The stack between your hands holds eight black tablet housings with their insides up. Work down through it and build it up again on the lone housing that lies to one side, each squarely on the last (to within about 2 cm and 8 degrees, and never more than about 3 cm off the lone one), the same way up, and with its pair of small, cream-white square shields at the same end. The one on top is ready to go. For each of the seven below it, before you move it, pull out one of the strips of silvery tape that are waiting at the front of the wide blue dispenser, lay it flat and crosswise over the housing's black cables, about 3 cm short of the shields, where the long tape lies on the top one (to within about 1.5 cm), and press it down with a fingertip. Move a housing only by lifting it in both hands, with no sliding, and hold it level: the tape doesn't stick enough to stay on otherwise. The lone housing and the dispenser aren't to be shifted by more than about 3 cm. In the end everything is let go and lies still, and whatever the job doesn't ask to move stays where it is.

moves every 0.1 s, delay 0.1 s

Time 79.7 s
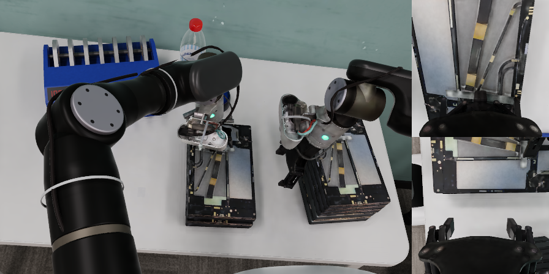C558 R565698356479598500498499400070e645612319 L531714376519598500598481498000e474614321

L499505498
L499505498
L499505498
L499505498
L499505497
L499505497
L499505498
L499505498
L499502497
L498498497
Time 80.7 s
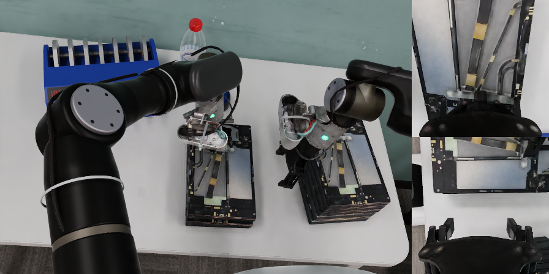C558 R565698356479598500498499400070e645612319 L531714376519598500598481498000e473613321

R499502500 L490494492500494499500
R498504500 L482490487500488498500
R494516499 L468492481501479497500
R491526499e489508508 L461495474501473495500
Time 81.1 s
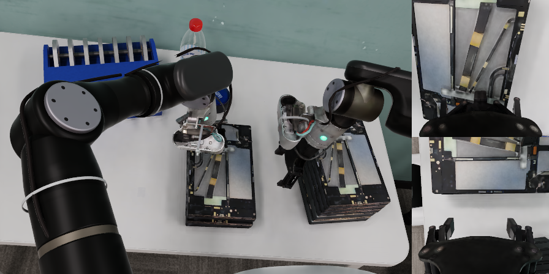C558 R564699356479598501498500400070e644613319 L526712373521598504597479513000e465610318

R489534498e487512510 L462503472500474496500
R491537499 L470507475500477496500
R493532497 L484512483500484497500
R496525497 L493517490499489498500
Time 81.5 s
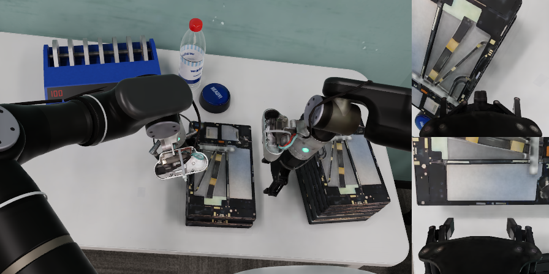C558 R560712357479598501498500400070e640617323 L513713364524596515585472546000e448608308

R498516499 L500515493499493498500
R500510498 L499512495499496499500
R500504499 L500506496
L500503497
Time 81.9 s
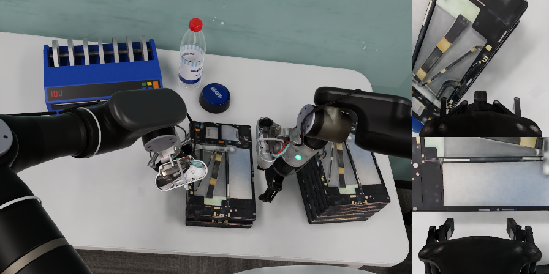C558 R559717356479598500498499400070e638621324 L512717363524596517579471553000e446610307

L500502498
L500502498
L500502498
L500502498
L500501498
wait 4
R499500501 L501500500
R497500501 L502500500
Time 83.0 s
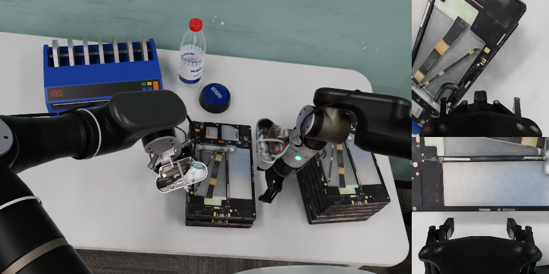C558 R559718356479598500498499400070e638621324 L512718362524596516579471554000e446611307

R495500500 L505500500
R493499500 L507500500
R491498500501500500500 L509498500
R490497500 L509497500
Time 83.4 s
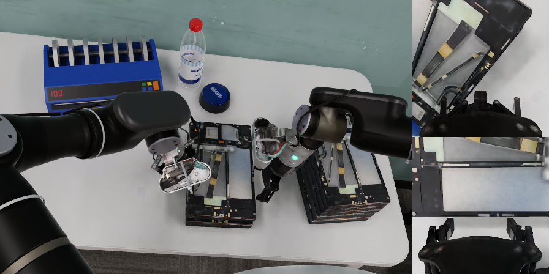C558 R557718356479598501498500400070e636621325 L514718362524596516579471554000e447611308

R491496498 L508496500
R490494498 L509494500
R490490499e494489503 L510490500
R491486500e496486502 L511485499
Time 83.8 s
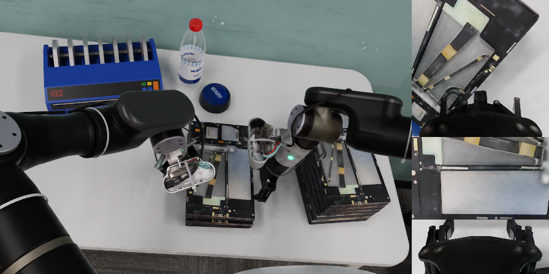C558 R556717356481598501497500400070e635621325 L514718362522596516579473555000e448610308

R493477502 L512477500
R494471501 L513471499501502498500
R498465501 L518464500501502497500
R501461501 L521460500501501496500
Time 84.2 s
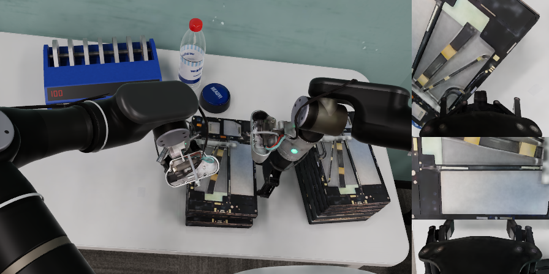C558 R557710356482598500497500400070e636615324 L515710362521596516579474555000e447607307

R511461503501498503500 L531461501502501496500
R519464504501497503500 L539464501503501495500
R531475504501497502500 L550473501504501494500e513501509
R538483504501496502500e525483477 L557481500504500493500e518507514
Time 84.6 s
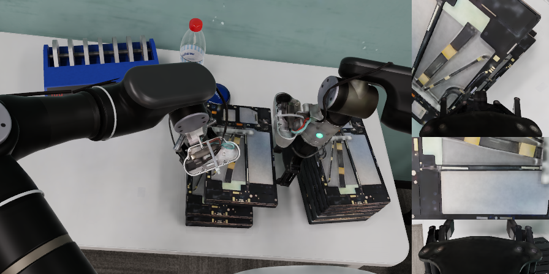C558 R568696359481598501499501400070e644607318 L526697364523595520577469556000e451603309

R543491502500496502500 L563489498504500492500
R545495502501497501500 L564493498504500493500
R546498502501497501500 L565495499505500493500
R545498503501496502500 L565496499505500492500
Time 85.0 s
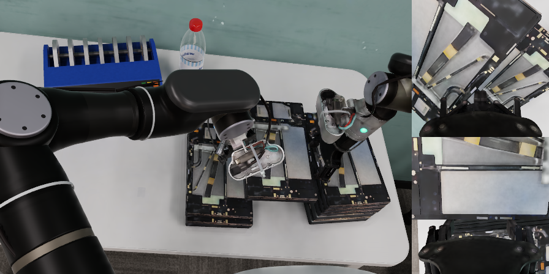C558 R586695361482598501502502400070e654604309 L544696365528593526574462556000e459606314

R545498503501497503500e525512473 L565496499505500492500
R546499503501497502500e524515473 L565495500505500493500
R543500502501497503500 L563495500505500493500e537520511
R542499503501497503500 L561495500505500493500e536522508
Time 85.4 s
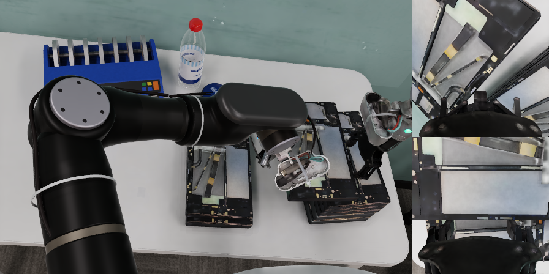C558 R608696364481598503506504400070e664608299 L567696366533589533569454555000e473610321

R534499501500498502500 L553496498503500493500
R526498501500498502500 L546495499503500494500
R515498501500498502500 L534494500503501495500
R507498500 L526493499503501496500
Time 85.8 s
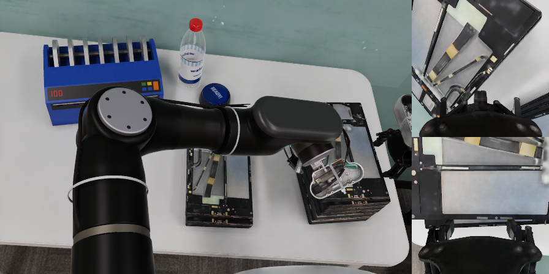C558 R624697365481598503508504400070e668610293 L583698367536586537566448555000e485616323

R499497500e502506497 L517492499502501497500
R495497499e502505498 L513492498501502497500
R491497499500498503500 L510493498501502497500
R491496499 L510493498501502497500
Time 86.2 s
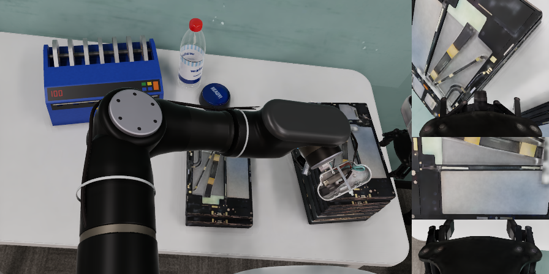C558 R627698365481598503508504400070e669612292 L586697367537585538565447554000e487617324

R491496499 L510493498501502497500
R491496499 L510493498501502497500
R491497499 L510493498
R491497498 L510493498
R491497498 L510493498
R491496498 L510493498
R491496499 L510493498
R491497499 L510493498
R491497498 L509493498
R492500499 L510496498500501498500
R493503500 L512500498
R494508500500497502500 L512505498501500498500
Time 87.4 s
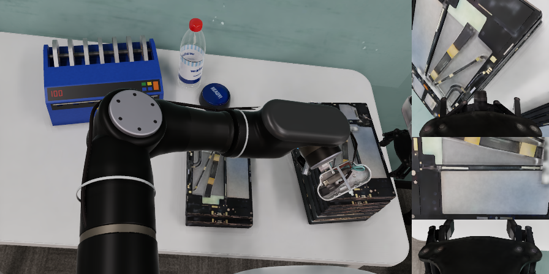C558 R628698366481598503509505400070e669612292 L586698367537585538565447555000e488618324

R493511500500497502500 L512508497
R493509498 L511506497
R492506498 L510502498e501512499
R495502499 L507500498501501497500e498511499
